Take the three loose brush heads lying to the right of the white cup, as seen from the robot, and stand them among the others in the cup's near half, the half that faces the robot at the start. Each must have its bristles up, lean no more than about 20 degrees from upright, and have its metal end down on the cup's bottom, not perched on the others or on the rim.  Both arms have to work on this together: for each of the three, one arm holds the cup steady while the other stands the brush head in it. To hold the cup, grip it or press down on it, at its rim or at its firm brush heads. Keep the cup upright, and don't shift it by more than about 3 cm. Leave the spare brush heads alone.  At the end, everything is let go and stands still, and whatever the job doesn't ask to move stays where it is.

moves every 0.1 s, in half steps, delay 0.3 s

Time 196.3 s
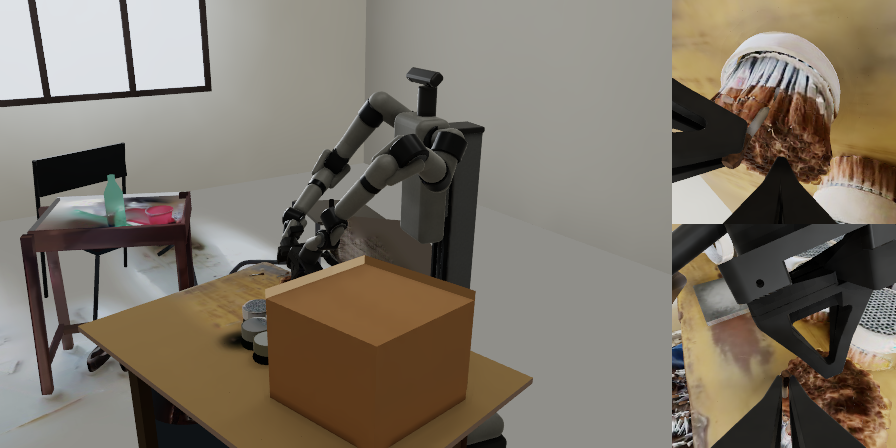C520 R475692664534537414407499463005e502631772 L468696657454587517548540422000e549591632

R505508498 L510510501
R503506497 L510510501
R506506496 L510510501
R508506496 L510510501
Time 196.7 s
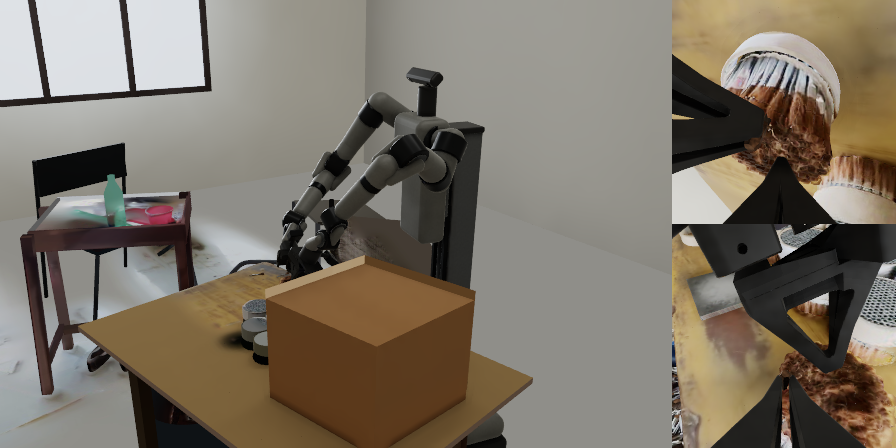C520 R474695663533538414407499463005e502633770 L468696657454587517548540422000e549591632

R508508496 L510510501
R506508496 L510510501
R506506496 L510510501
R508506496 L510512501
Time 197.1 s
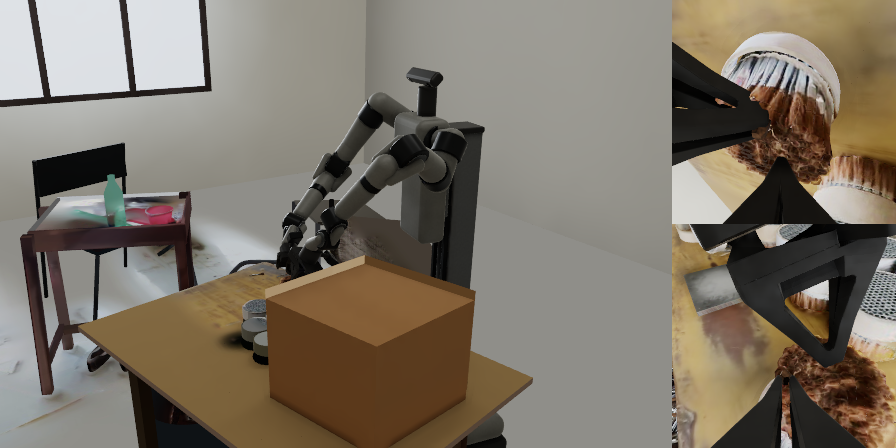C520 R474696663533538414407499464005e503634769 L468696657454587517548540422000e549591632

R507504498 L510510501
R507504498 L510510501
R506502496 L510510501
R506500496498496499514 L510510501
